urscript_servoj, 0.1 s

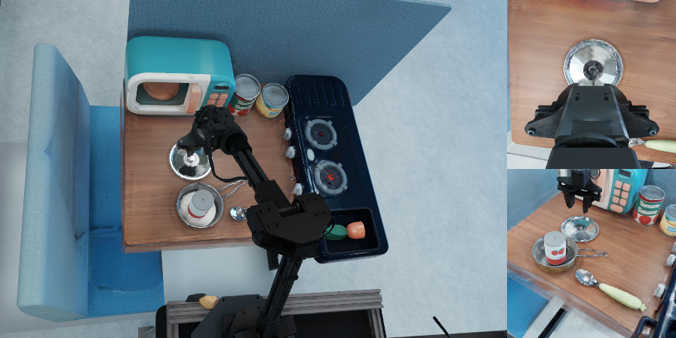R joints 13 21 7 1 53 0, 363 90 85, 9 2 -100, 22 -98 0, 29. Camera -16 248 893, 37 -30 -88, -7 -95 30
servoj([0.2340, 0.3602, 0.1305, 0.0214, 0.9204, 0.0042])
rq_move(114)

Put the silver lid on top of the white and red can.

servoj([0.2299, 0.5261, 0.0379, 0.0251, 0.9356, -0.0047])
rq_move(118)
